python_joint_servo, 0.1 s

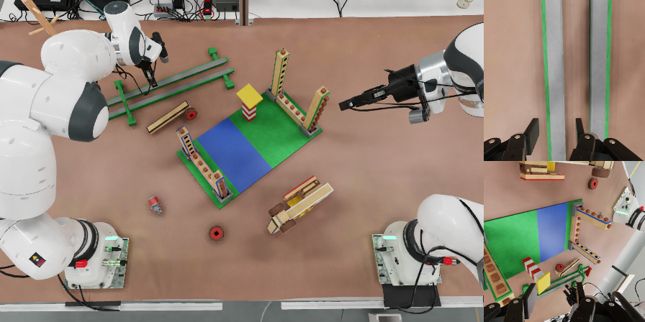R joints -21 -47 27 -153 71 98 129, 327 -262 360, 2 77 -64, -54 55 64, 51. L joints -40 39 30 -103 -26 135 71, 639 384 56, -1 0 -100, -92 -40 1, 45. Camera -87 15 1036, 35 1 -94, -1 -100 -1
right.servo_j([-0.364, -0.826, 0.475, -2.677, 1.234, 1.708, 2.256])
right.gripper.move(0.051)
left.servo_j([-0.706, 0.681, 0.527, -1.801, -0.457, 2.361, 1.232])
left.gripper.move(0.045)

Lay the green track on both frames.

right.gripper.move(0.052)
left.servo_j([-0.691, 0.724, 0.509, -1.788, -0.481, 2.403, 1.246])
left.gripper.move(0.046)
